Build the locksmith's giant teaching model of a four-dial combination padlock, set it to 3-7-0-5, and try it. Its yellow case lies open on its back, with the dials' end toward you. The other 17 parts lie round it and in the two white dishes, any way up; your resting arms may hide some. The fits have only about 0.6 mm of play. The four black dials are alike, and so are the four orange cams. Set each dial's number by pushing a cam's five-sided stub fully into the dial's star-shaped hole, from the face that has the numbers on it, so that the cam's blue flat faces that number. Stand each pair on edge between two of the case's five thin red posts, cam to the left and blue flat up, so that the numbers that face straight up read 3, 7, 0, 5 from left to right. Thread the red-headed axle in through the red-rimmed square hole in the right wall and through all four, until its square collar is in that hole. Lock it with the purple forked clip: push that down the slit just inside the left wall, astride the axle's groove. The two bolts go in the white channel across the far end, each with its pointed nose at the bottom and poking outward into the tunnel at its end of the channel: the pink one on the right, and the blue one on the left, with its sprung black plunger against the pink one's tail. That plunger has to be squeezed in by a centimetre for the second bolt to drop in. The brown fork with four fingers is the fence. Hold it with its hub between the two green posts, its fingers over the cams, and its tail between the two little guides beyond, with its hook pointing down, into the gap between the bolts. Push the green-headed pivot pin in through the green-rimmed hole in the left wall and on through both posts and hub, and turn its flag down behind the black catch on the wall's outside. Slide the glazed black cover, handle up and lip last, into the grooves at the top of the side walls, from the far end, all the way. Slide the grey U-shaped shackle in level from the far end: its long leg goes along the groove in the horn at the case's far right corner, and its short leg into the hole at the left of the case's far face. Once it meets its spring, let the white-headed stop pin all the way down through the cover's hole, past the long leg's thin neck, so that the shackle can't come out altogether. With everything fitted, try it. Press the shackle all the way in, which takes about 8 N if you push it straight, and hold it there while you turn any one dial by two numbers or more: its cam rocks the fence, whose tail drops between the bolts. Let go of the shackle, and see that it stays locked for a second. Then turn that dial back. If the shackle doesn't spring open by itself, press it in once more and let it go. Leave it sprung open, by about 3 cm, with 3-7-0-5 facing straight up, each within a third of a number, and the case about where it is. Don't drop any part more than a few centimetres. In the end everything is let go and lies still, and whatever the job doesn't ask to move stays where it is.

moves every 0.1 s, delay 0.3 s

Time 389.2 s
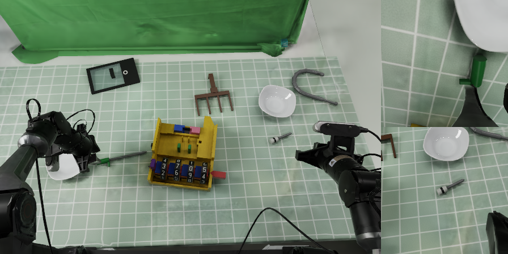C564 R580666322514574566599490489000 L430703323519598500481504598033

hold
L502507499501500499500
L504513500502500499500
L504519500503500499500
L504521500503499500500
L503519499503499500500
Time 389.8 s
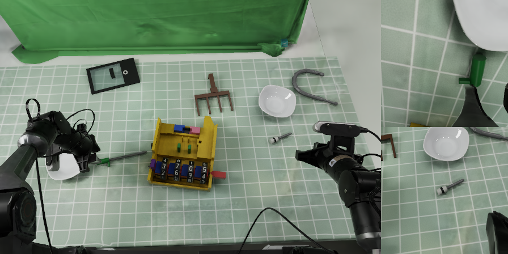C564 R580666322514574566599490489000 L430704323520598500481504598033

L502513499
L503511499
L503511499
L504512498501501500500
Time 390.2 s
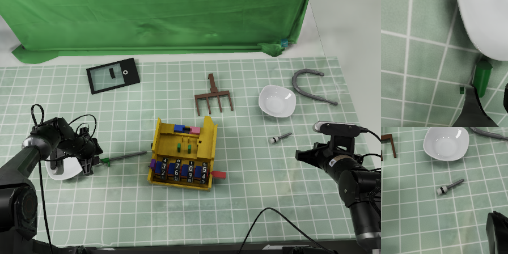C564 R580666322514574566599490489000 L431709323521598504480501598033

L504511498
L504511498
L504511498
L503509498
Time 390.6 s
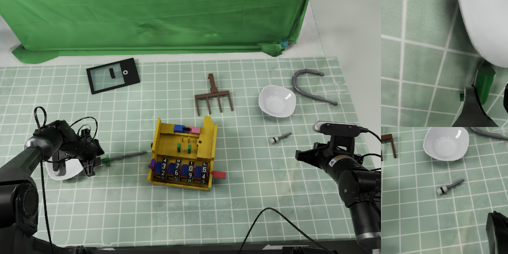C564 R580666322514574566599490489000 L431712324521598505480500598033

L503506497
L502504497
L502503497
L502503497
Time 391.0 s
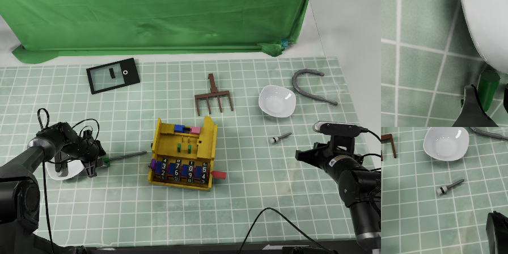C564 R580666322514574566599490489000 L432714324521598505480499598033

L502503497
L502502497500500501467
L501501498500500500467
L500500499500500500481
L500500500500500500485
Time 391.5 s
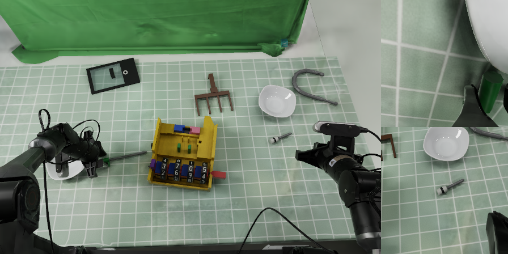C564 R580666322514574566599490489000 L432715323521598505480499598018

L500500500500500500485
L500500500500500500485
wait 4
R491505511499499500533
R482509522498498500533
R485507521499499500524
R484508524499499500506
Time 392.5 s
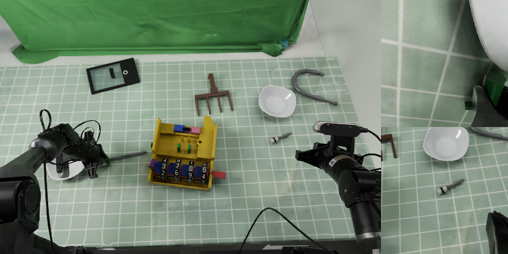C564 R579666323514574566599491490009 L432715323521598505480499598015

R481511527499498500500
R476512532499497500500
R482509525
R481509525499498500500
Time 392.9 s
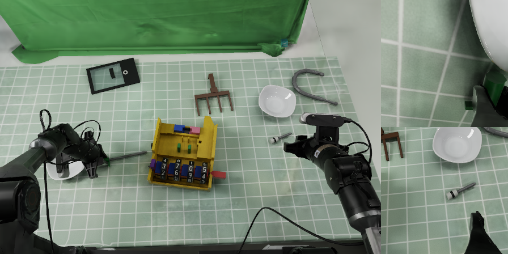C564 R573671331512577563599491493033 L432715323521598505480499598015

R479509528
R476512532499497500500
R481509525
R481509525499497500500
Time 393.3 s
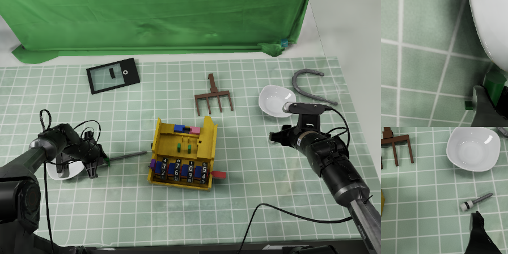C564 R566674339510578562599491495033 L432715323521598505480499598015

R479510528498497499500
R476512532498497500500
R481509524
R481509524499498500500
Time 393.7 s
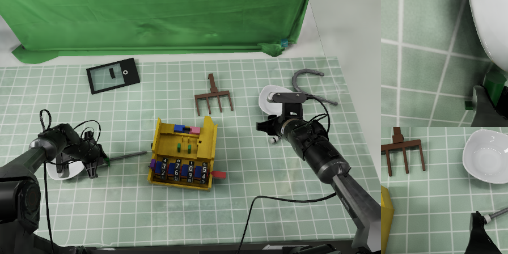C564 R559678349508579561600491499033 L432715323521598505480499598015

R478510527498497499500
R475512531498497499500
R482510522498498499500
R483511521497498499500
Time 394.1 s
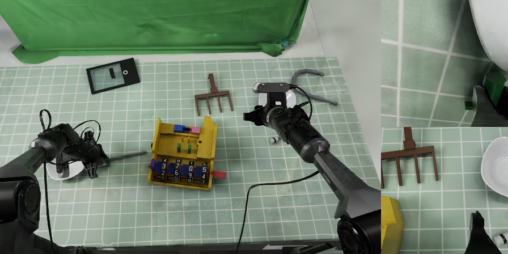C564 R552682357506580559600492501033 L432715323521598505480499598015

R481512524497498499500
R477513529497497499500
R482511521497497500500
R481511521497497500500
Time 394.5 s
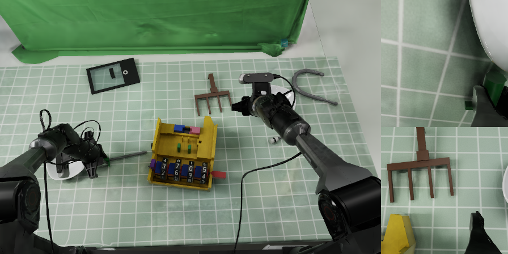C564 R544686367504581558600492504033 L432715323521598505480499598015

R479512523496497500500
R476513528496497500500
R482511520497497499500
R481510520497497499500
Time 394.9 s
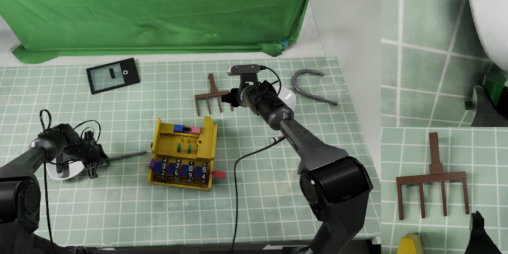C564 R537690377502582557599492508033 L432715323521598505480499598015

R480510521497497499500
R480510522497497500500
R483510518496497500500
R489507511497498500500
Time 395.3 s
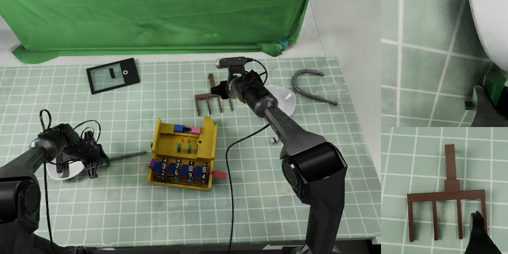C564 R529694386500584555599493511033 L432715323521598505480499598015

R491505508497499499500
R492503507
R492503507498499499500
R494503505
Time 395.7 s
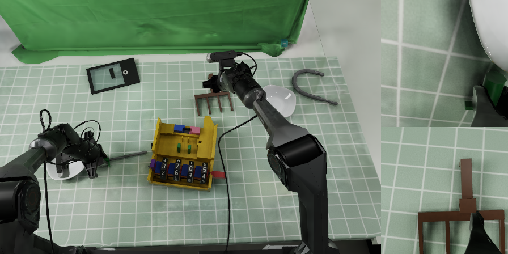C564 R524697391499585553599493513033 L432715323521598505480499598015

R495503504498498500500
R495503504
R495502504
R496502504
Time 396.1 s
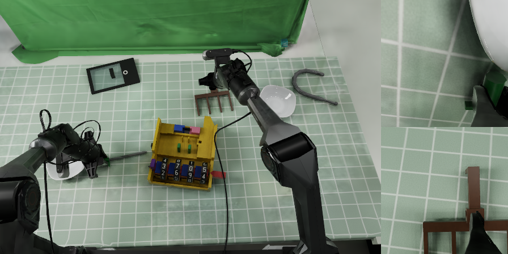C564 R521698394499585552599493514033 L432715323521598505480499598015

R497501502
hold
R499499498
R500499497
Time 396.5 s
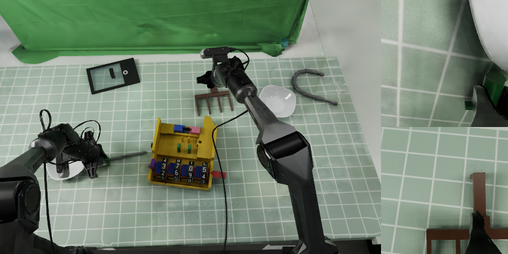C564 R520699397498585552599494515033 L432715323521598505480499598015

R500499497
R500499498
hold
hold
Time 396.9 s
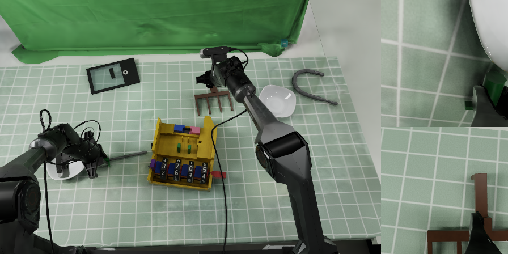C564 R520699397498586551599493515033 L432715323521598505480499598015

hold
hold
hold
hold
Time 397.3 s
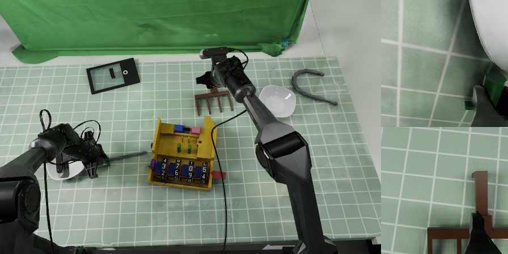C564 R520700396498586551599493515033 L432715323521598505480499598015

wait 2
R500505503
R499511506
R499516509
R500521510
R501521509
R501514507
R502511507
R502510508
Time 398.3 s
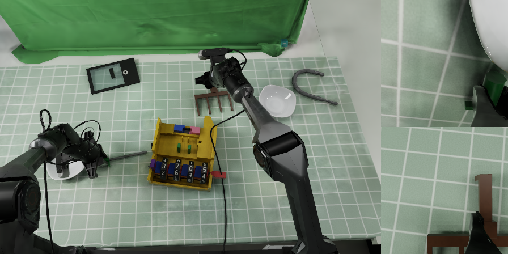C564 R519704398498586550599493516033 L432715323521598505480499598015

R502511508
R503512507
R504513506
R504513506
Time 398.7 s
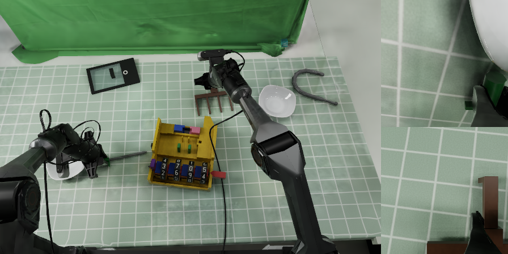C564 R518706399498586551598493516033 L432715323521598505480499598015

R504510506
R504507505
R504505503
R504505503
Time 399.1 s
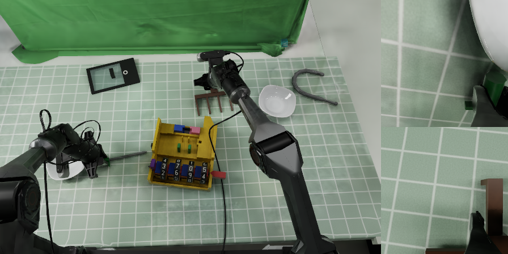C564 R518709400498586551598493516033 L432715323521598505480499598015

R504505503
R504505503
R504504502501500500467
R502503502501500500467
R501502501500500500481
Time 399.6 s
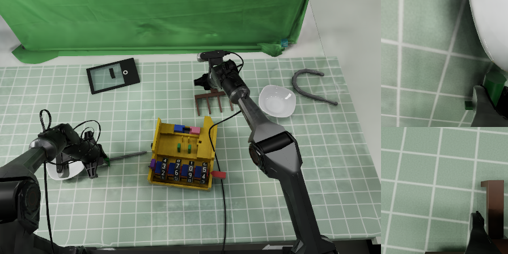C564 R518709401498586551599493516033 L432715323521598505480499598015

R501501499500500500486
R501501499500500500486
R501501499500500500486
hold
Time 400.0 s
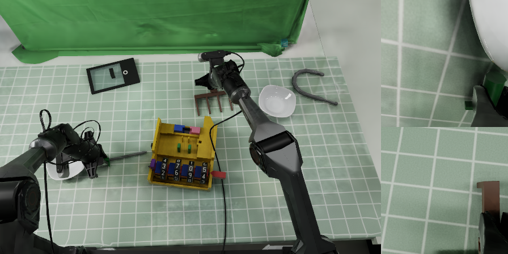C564 R519710401498586551599493516015 L432715323521598505480499598015

hold
hold
hold
hold
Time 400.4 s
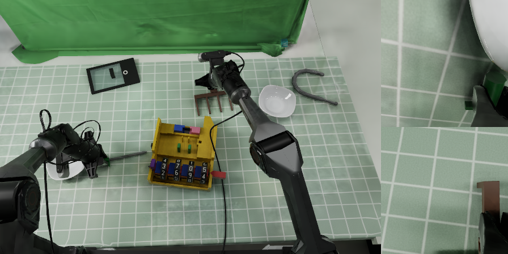C564 R519709401497586552599493516015 L432715323521598505480499598015

hold
R500491498
R499482496
R496465488499502500490
R492449481499503500490
R484438468500504501490
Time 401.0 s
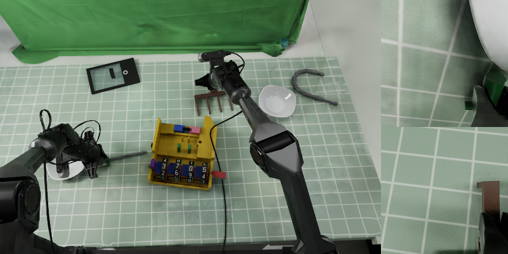C564 R519709401498586551599493516015 L432715323521598505480499598015

R478435458500505501490
R477448456500506500490
R479461458500506500490
R483470460499506500490
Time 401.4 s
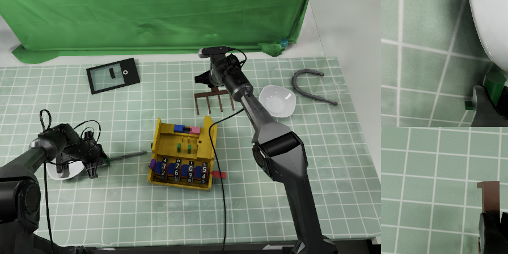C564 R517695393500587549599494511015 L432715323521598505480499598015

R489479472499505500490
R489481471500505500490
R487483467500505499490
R485483460500506499490
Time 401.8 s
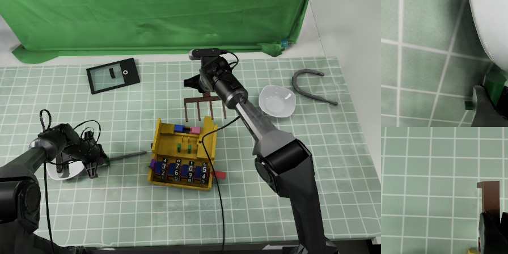C564 R510686380502588547600494506015 L432715323521598505480499598015

R486484469500504500490
R486489469500505500490
R486494467500505500490
R485497461500506500490
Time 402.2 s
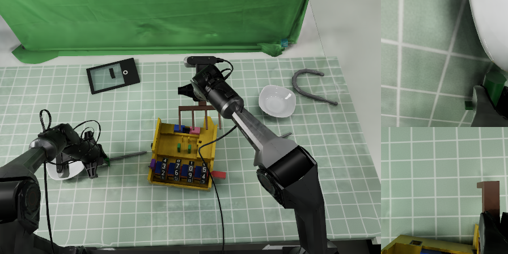C564 R507683371505589545600493501015 L432715323521598505480499598015

R487496469500505500490
R486500471501505501490
R487504472501505500490
R488507473501505500490
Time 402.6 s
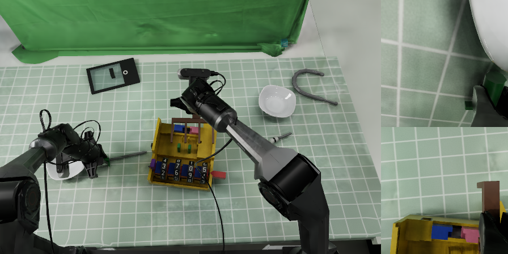C564 R502684358508590543600493495015 L432715323521598505480499598015

R486505477501503501490
R489499485502502502490
R491498489502501501490
R493499492503501501490
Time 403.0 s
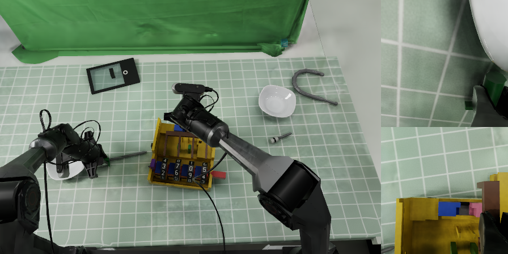C564 R499689349512591541599492490015 L432715323521598505480499598015

R493500492
R494500493502501501490
R493498494
R494497494
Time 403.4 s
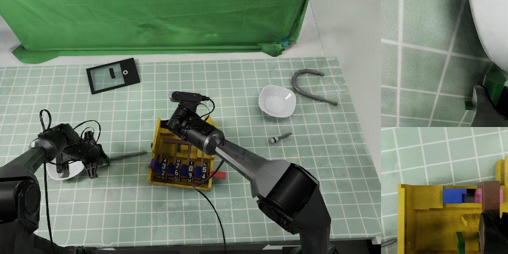C564 R498691346512591540599492488015 L432715323521598505480499598015

R494498494
R494498494502501501490
R494496496
R495494498
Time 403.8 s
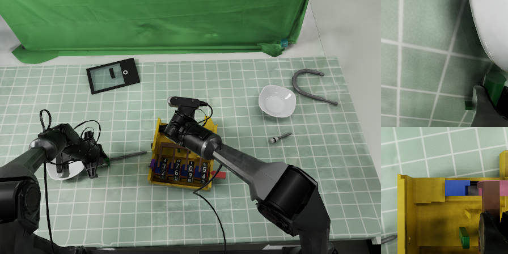C564 R497693343512591540599492487015 L432715323521598505480499598015

R496493500
R497493500
R497493500
R497493501
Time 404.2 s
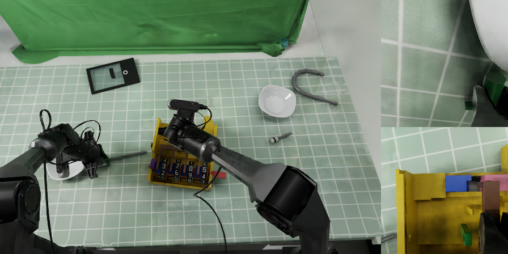C564 R497694342513591540599493486015 L432715323521598505480499598015

R497493501
R498495500
R498496500
R499497501
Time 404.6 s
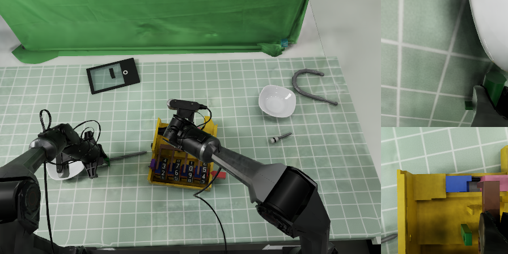C564 R497693342513591541599493486015 L432715323521598505480499598015

R499498501
hold
hold
hold
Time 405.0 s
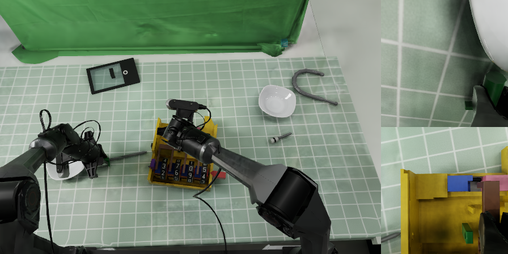C564 R496692342512590541599493486015 L432715323521598505480499598015

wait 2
R501504500
R501507500
R501509500
R501512499498500500490
R501514499
R501514499
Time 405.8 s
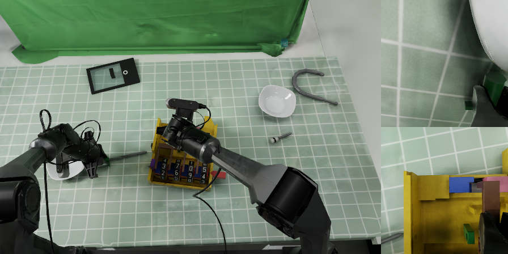C564 R496692342512590542599494486015 L432715323521598505480499598015

R502516499
R502516499
R502516499
R502517499
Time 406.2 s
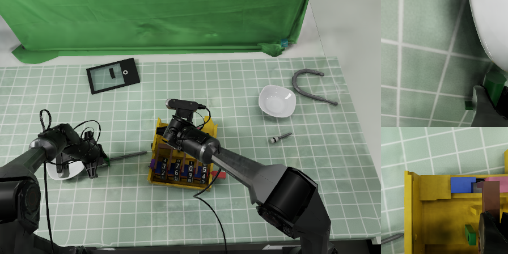C564 R495693342511590542599494487015 L432715323521598505480499598015

R503519500
R503519500
R503518500
R504514500
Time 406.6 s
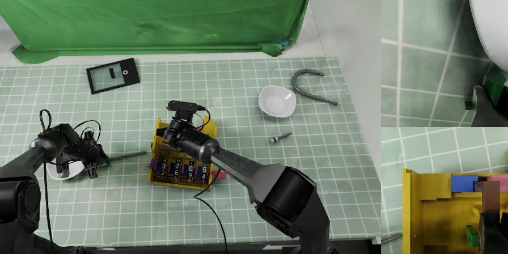C564 R495695342510590542599495487015 L432715323521598505480499598015

R504513500
R504514500
R504513500
R504513500
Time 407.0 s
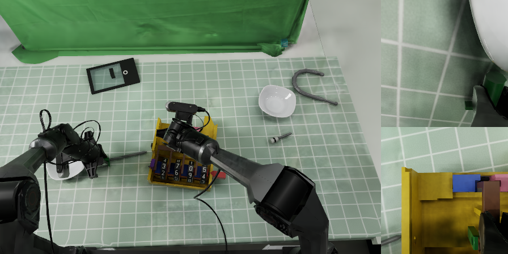C564 R495696342510590542599495487015 L432715323521598505480499598015

R504513499
R500500500500500500490
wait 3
R501498500
R501495499
R501492499
R501490499
R500490500
R499490500
R498491500
R498492500
R498492500
